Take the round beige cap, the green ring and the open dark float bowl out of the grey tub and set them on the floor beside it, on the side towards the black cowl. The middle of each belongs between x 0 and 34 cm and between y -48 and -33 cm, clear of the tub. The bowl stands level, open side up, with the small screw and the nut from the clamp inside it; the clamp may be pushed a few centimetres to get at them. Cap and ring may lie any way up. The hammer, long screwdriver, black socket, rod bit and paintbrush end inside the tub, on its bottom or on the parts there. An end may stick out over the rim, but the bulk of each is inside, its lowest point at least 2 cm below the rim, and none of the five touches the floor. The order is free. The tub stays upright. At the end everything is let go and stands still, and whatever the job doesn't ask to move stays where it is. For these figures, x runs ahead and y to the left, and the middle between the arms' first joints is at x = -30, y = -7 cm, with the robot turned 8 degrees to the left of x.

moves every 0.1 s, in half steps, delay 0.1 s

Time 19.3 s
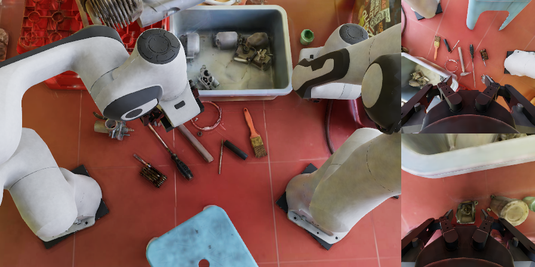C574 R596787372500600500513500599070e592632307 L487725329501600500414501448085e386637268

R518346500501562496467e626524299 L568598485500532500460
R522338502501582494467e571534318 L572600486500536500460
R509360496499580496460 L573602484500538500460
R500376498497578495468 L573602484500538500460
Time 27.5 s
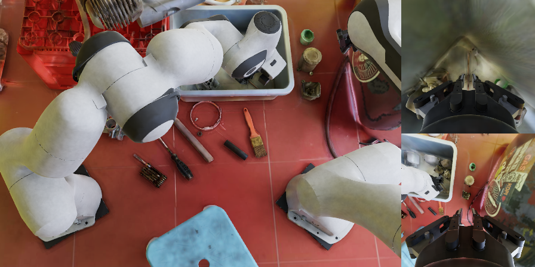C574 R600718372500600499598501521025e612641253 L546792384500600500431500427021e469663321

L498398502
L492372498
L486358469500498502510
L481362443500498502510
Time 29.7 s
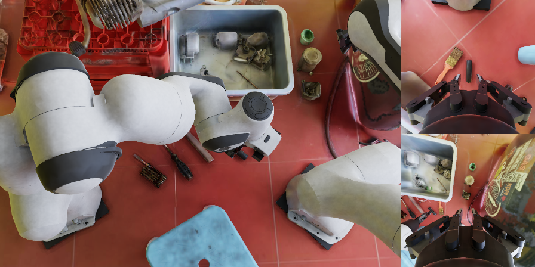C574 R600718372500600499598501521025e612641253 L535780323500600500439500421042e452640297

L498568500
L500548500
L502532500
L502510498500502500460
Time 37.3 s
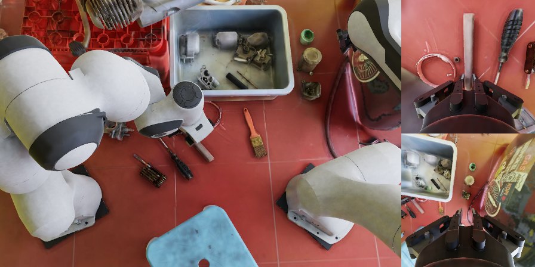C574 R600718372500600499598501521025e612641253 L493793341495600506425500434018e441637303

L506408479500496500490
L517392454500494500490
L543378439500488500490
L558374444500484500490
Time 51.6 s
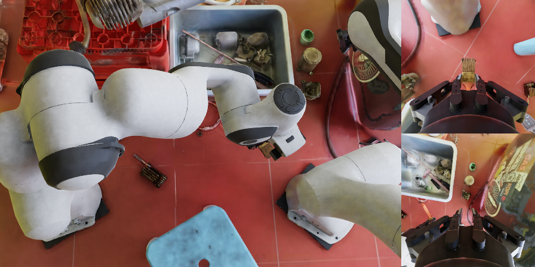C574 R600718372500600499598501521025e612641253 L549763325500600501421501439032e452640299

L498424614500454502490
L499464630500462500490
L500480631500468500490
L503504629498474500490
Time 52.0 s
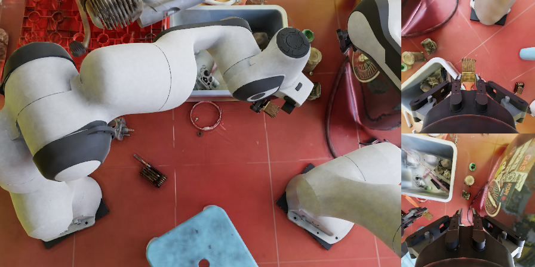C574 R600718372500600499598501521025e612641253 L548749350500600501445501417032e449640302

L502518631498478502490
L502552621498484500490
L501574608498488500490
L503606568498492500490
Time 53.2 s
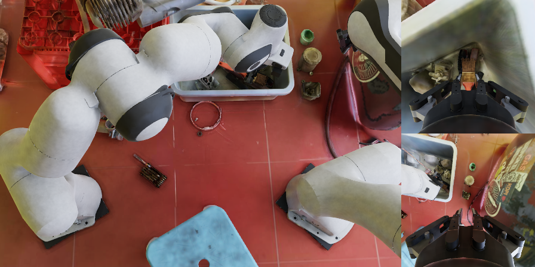C574 R600718372500600499598501521025e612641253 L548785383500600500460500408035e468661321

L500494500500500500508
L500496500
L498496500
L498500498
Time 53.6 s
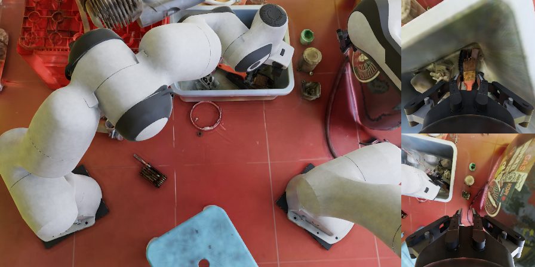C574 R600718372500600499598501521025e612641253 L548784383500600500460500408046e468661321

hold
hold
hold
L504474503
L507448507
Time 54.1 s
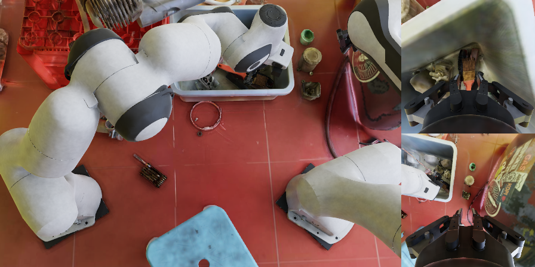C574 R600718372500600499598501521025e612641253 L548784383500600500460500408046e467660320

L491406492
L474388476
L446392442
L432406421
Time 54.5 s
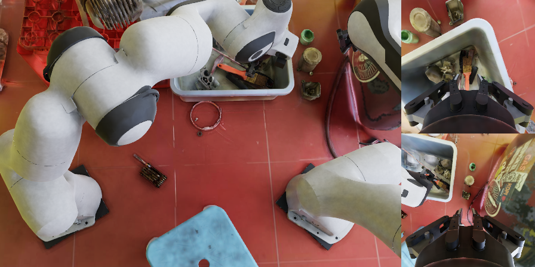C574 R600718372500600499598501521025e612641253 L547768382500600500460500408046e461653317

L425424406500500500516
L431424407500500500516
R481512492500502498500 L433426407500500500530
R462526484500504498500 L433428405500500500521
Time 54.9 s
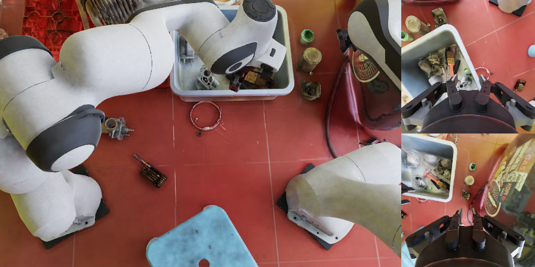C574 R600718371500600499598500521025e612641253 L532747362500600500460500408061e440636302

R428548473502510500500 L434430403500500500521
R409558467502514502500 L432428403500500500512
R395566463502516500500 L433426407502500500505
R391568462500518500500 L430424411
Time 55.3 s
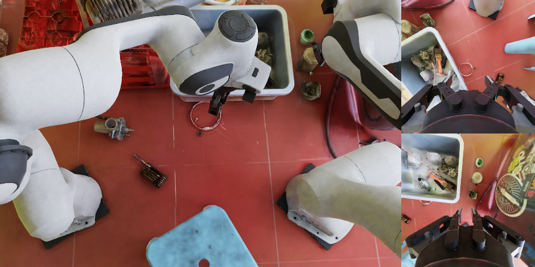C574 R588727367500600500599500515025e612642251 L520734344500600500460500408085e421630290

R391570462500520500500 L430424411
R391572462500522500500 L430424413
R391570464502522500505 L430424411
R391570462502522500505 L428424410
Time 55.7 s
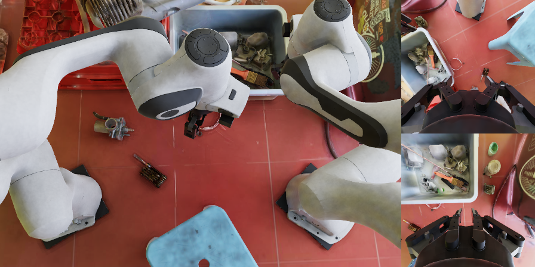C574 R563743358500600500600500498025e610639256 L504716323500600501460501408085e394633276

R391570462500524500500 L431424407
R389572462500524500500 L435426407
R389572464500522500500 L447440420
R391570464500522500500 L458450435
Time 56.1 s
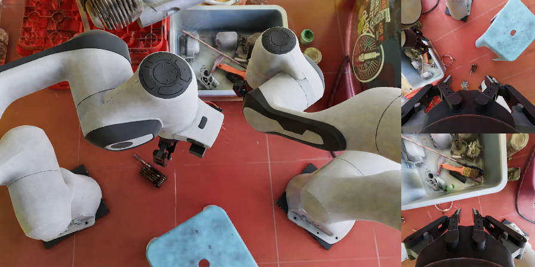C574 R541758349500600500598500481030e601633269 L490700305501600501460501408085e376642268

R389568464500520502500 L474468456
R389568464500518502500 L484476468
R399564466500516500500 L493490486
R408560469500514500500 L497496495
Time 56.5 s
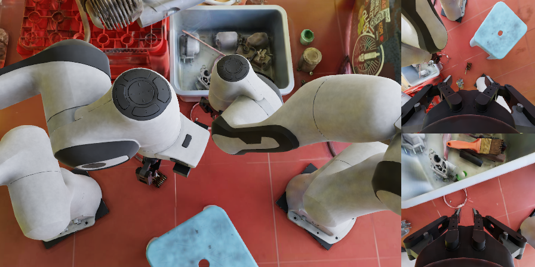C574 R519772341500600500595500468030e584630286 L484694297500600501460501408085e370646266

R433542480500510500500
R456528485
R484508497
R494502499
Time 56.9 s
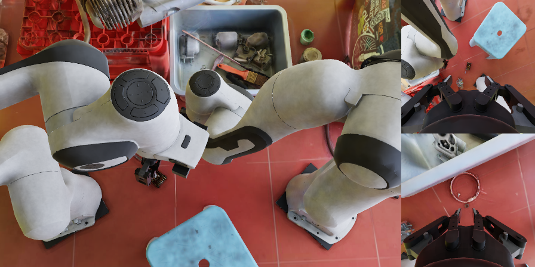C574 R507780337500600500593500463030e573632297 L484693296500600501460501408085e369646266

hold
hold
R502522498
R502546498
R500560498
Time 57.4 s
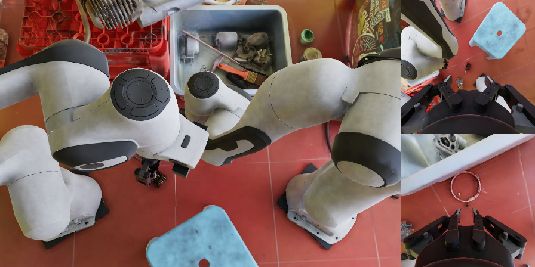C574 R506782337500600500593500463030e571633299 L484693296500600501460501408085e369646266

R500556502
R497536504
R497524504
R496514501
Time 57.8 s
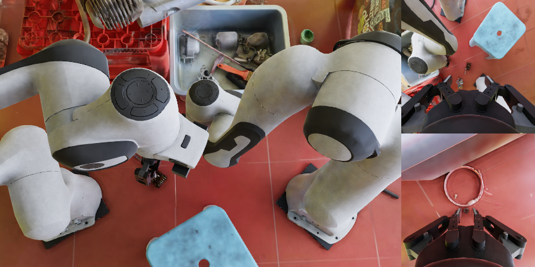C574 R507792336500600500593500463030e564637307 L484693296500600501460501408085e369646266

R498510502
R498510500
R498510502
R498506502
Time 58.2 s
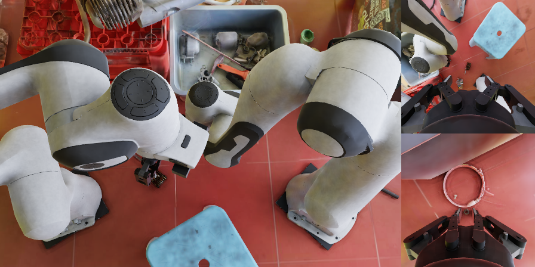C574 R506794336500600500593500463029e562638309 L484693296500600501460501408085e369646266

R498506502
R498506502
R498506502
R498506502
R498506502
R498506502
R498506502
R498506502
R498506502
R498506502
R498506502
R498506502
R498502502500502500471
R498498502500502500471
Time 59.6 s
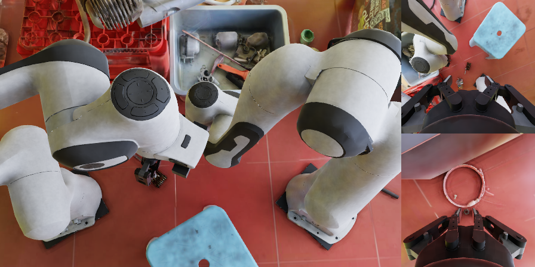C574 R506794336500600500593500462028e562638309 L484693296500600501460501408085e369646266

R500496500500500500474
R502498500500500500484
R502498498500500500485
R500498500498500500485
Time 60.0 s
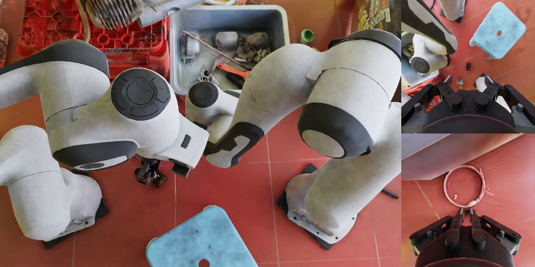C574 R506794337500600500593500462015e562638309 L484693296500600501460501408085e369646266

R500498500498500500485
hold
hold
hold
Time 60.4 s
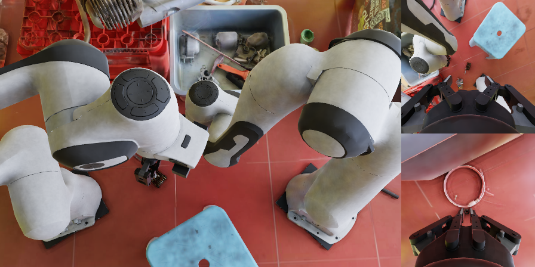C574 R506794337500600500593500462015e562638309 L484693296500600501460501408085e369646266

hold
R493472496
R487444495
R521406506
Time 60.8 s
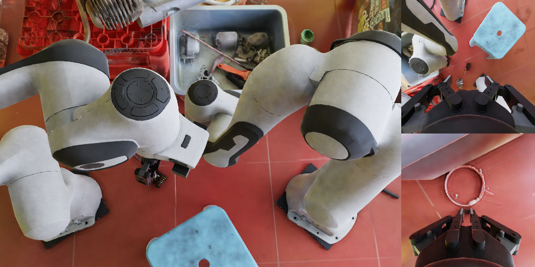C574 R505790336500600500593500462015e565636305 L484693296500600501460501408085e369646266

R560394518
R604406531
R616424533
R626440535496500499490
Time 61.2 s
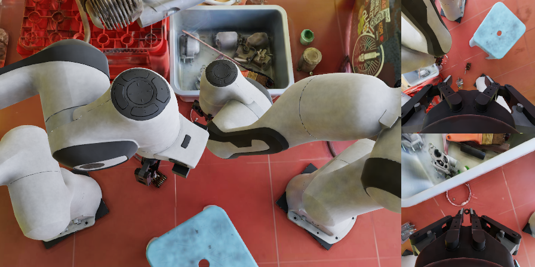C574 R519770341500600500593500462015e584631284 L484693296500600501460501408085e369646266

R625440537
R626444535
R627450536
R634462535
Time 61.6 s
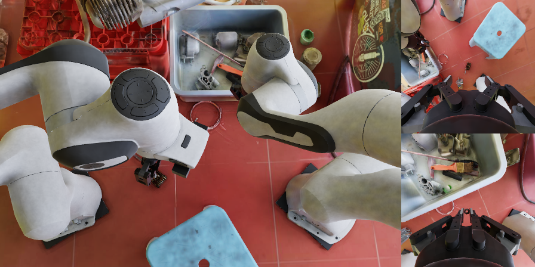C574 R545758349500600498592499462015e600634266 L484693296500600501460501408085e369646266

R633464537
R639484540
R642498545
R628542554502498500490
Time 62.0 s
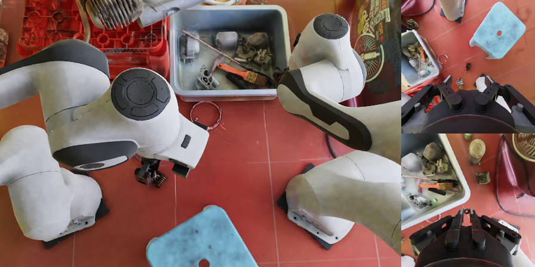C574 R573753356500600498592499462015e604638256 L484693296500600501460501408085e369646266

R610574563
R576604560
R556604558
R530572545
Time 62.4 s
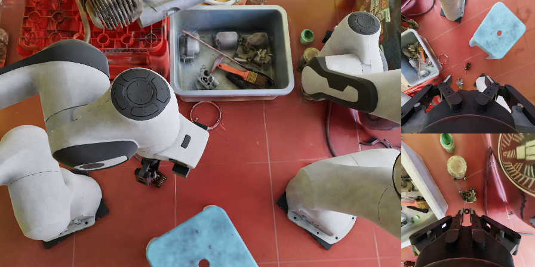C574 R594768367500600499592499462015e598632276 L484693296500600501460501408085e369646266

R518548530
R505516513
R501506504
hold
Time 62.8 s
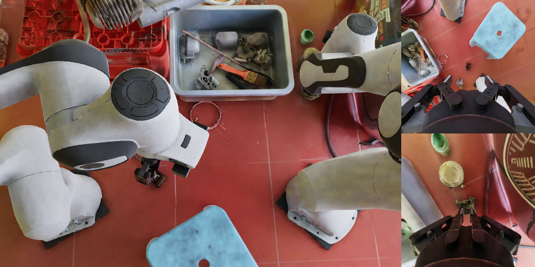C574 R597776372501600499593499462015e596630293 L484693296500600501460501408085e369646266

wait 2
R500512500
R500524498
R500530498
R502526502
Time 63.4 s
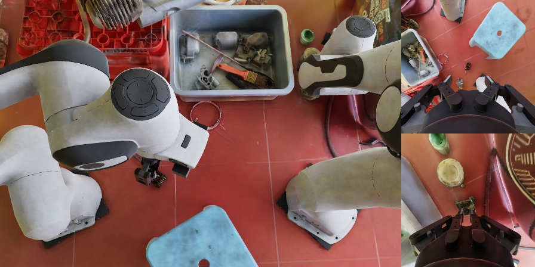C574 R597779372500600499593499462015e595631296 L484693296500600501460501408085e369646266

R500512502502500500514
R502504502502500500508
R500500500500500500508
hold
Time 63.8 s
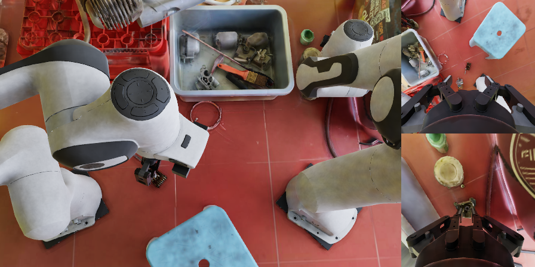C574 R597782372500600500593500462023e594631300 L484693296500600501460501408085e369646266

R504472501
R507446505
R490404490502498500500
R469386471502494498500
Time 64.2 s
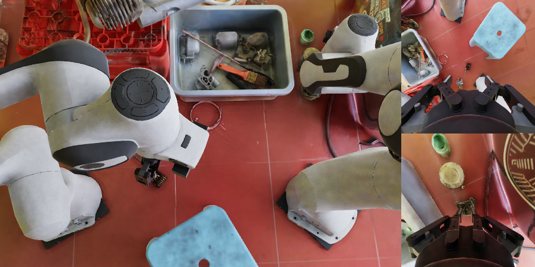C574 R597774373500600500593500462023e597631290 L484693296500600501460501408085e369646266

R427390449503490496495
R406408440501488494495
R381444444502486492484
R372462448503488495488
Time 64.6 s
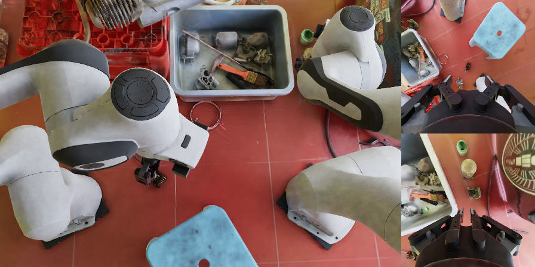C574 R585755365501600502595499469018e603635261 L484693296500600501460501408085e369646266

R367488453507488495485
R366500455509486496495
R365522461511488498500
R366536465512488500500
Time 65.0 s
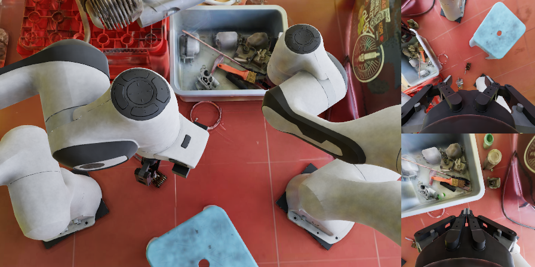C574 R554751354505600509598497481001e606638257 L484693296500600501460501408085e369646266

R373564471514488501500
R377582471516488499500
R419618488516488501499
R456642504516490501499
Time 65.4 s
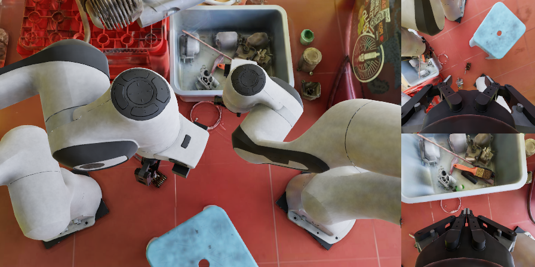C574 R528765346503598519600499490001e594632272 L484693296500600501460501408085e369646266

R508632522510494502499
R519612526508496502499e455528713
R507596518503496505499e487534699
R506598511501496506499e496542695
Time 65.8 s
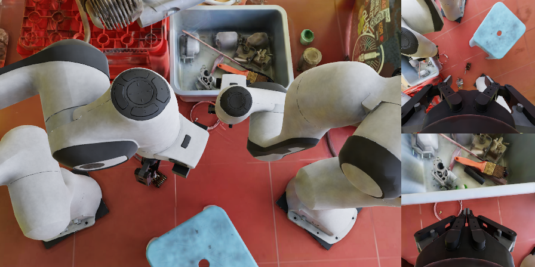C574 R528781349504597526600497493001e577632294 L484693296500600501460501408085e369646266

R499578516499498506499e497540657
R482550517501498506499e497532609
R467524512e494522560
R462500505
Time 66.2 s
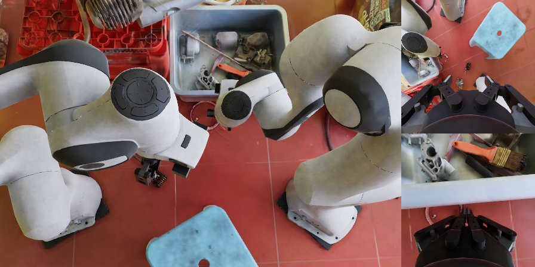C574 R526793351501597525600500494001e576637316 L484693296500600501460501408085e369646266

R465496499
R469500500
R480488500
R489472494
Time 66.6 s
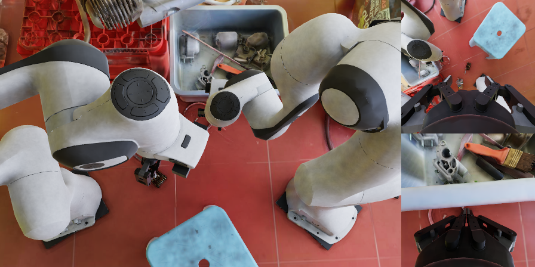C574 R519792351501597526600500494001e574637316 L484693296500600501460501408085e369646266

R482458486498490498514
R471456482496482499506
R448462484494472499516
R438466486492462500508
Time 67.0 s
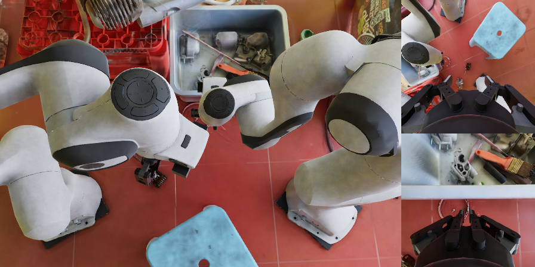C574 R514784349499597525600500504011e574634307 L484693296500600501460501408085e369646266

R445476487492470500515
R462484495496482499506
R486494497498492498505
R494498499
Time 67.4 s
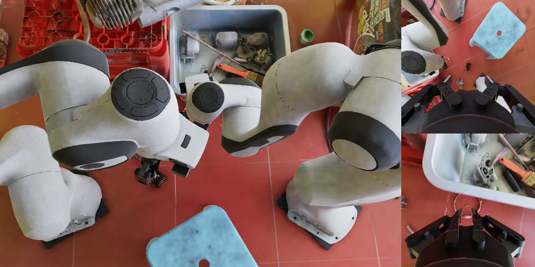C574 R505780347495598521597500523025e573633302 L484693296500600501460501408085e369646266

hold
hold
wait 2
R501524506
R500548512
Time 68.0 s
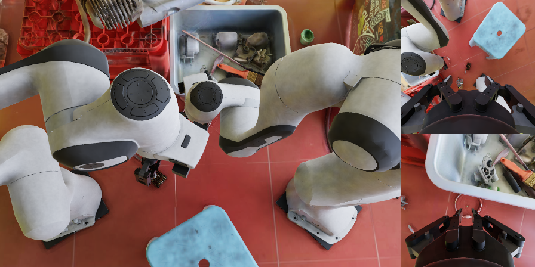C574 R504780347496598520597499523025e573634305 L484693296500600501460501408085e369646266

R498562518
R494556521
R492534511
R496524501
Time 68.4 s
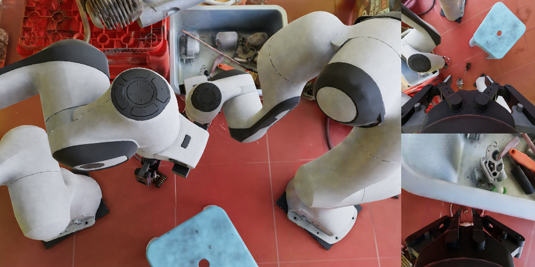C574 R504791349496598519597500523025e571640321 L484693296500600501460501408085e369646266

R500512502502500500475
R499504504502500500475
R498500502500500500479
R498500500500500500488
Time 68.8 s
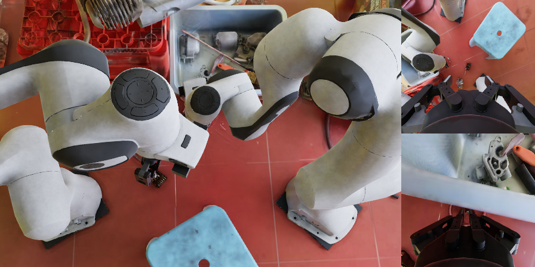C574 R504793350495598520597500523011e570641324 L484693296500600501460501408085e369646266

R500500500500500500490
R500500500500500500490
R497478495500500500490
R494454491
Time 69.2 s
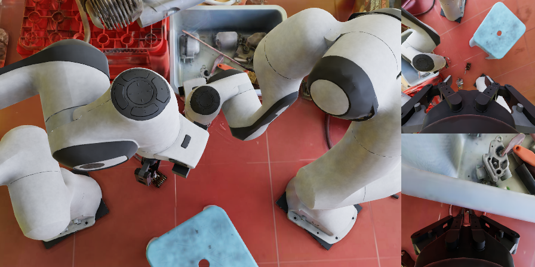C574 R504793350496598520597500523011e570641322 L484693296500600501460501408085e369646266

R515414478
R541396469498500500490
R584392478494500499490e546456238
R611382487492502498490e585478240
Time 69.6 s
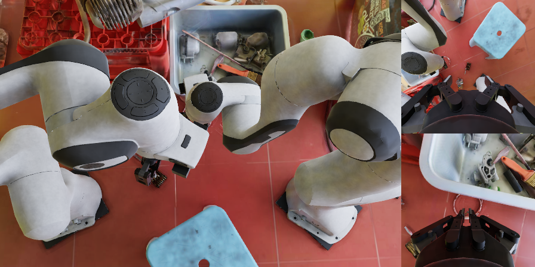C574 R504781347496598520597499523011e573634306 L484693296500600501460501408085e369646266

R644370502490502500490e622496247
R664360508487502505490e651514255
R668372507482500511490e651532294
R655398511477498512490e624542349
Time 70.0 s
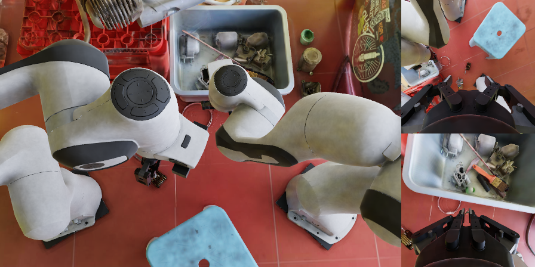C574 R523767350504598519598492521011e582631275 L484693296500600501460501408085e369646266

R640436526482498507490e566534415
R624466543490498498490
R623486549493498496490
R625486547492500498490
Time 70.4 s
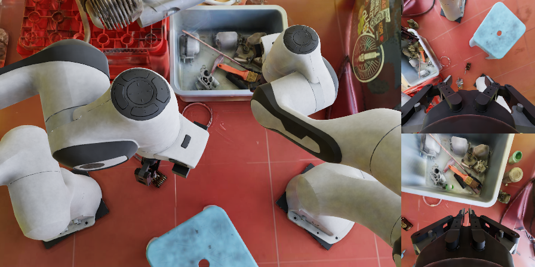C574 R555751357499600507598499522011e597637254 L484693296500600501460501408085e369646266

R627506548494500499490
R623524549494498499490
R611560547
R599582544496498501490
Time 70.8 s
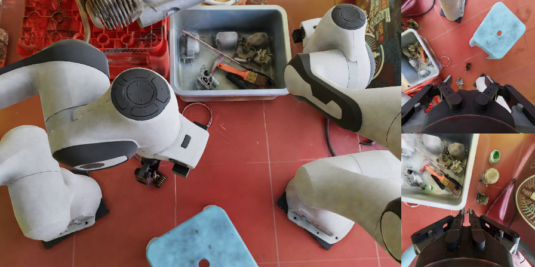C574 R578752365500600503598499522011e594635258 L484693296500600501460501408085e369646266

R571598534
R551598531498498500490
R528568524
R520546514
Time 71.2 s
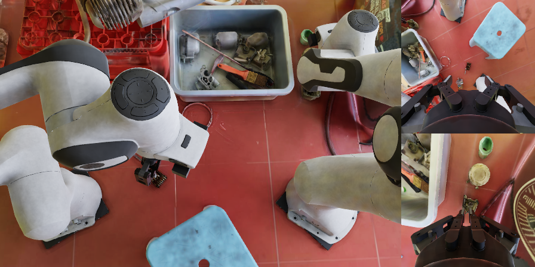C574 R595773372500600500597500523011e593630287 L484693296500600501460501408085e369646266

R509514508
R502504502
hold
hold
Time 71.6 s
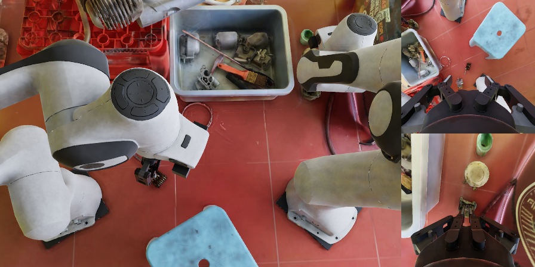C574 R597777373500600500597500523011e592630295 L484693296500600501460501408085e369646266

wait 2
R500510500
R500524500
R500530500
R500526500
R500510502498500500514
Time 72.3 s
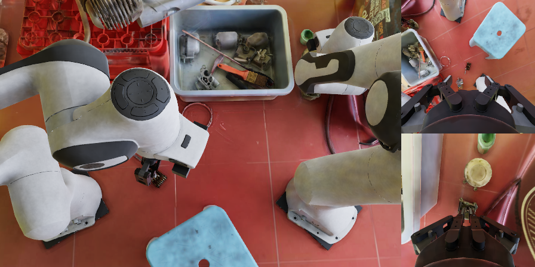C574 R597781373500600500597500523011e592631299 L484693296500600501460501408085e369646266

R500504500498500500509
R500500502500500500509
R502502500
R500480500
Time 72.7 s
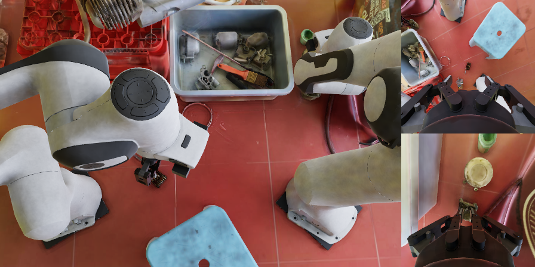C574 R597781374500600500597500523020e592631300 L484693296500600501460501408085e369646266

R500460498
R500446498498500500510
R503452496498500500510
R502444498498500500540
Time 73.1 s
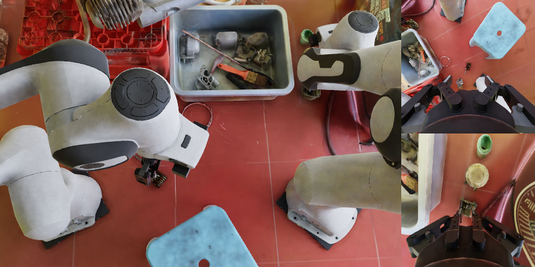C574 R596774374500600500597500523026e593630290 L484693296500600501460501408085e369646266

R502426500500500498537
R502428498500500498540
R503448496500500500540
R503484496498500500535
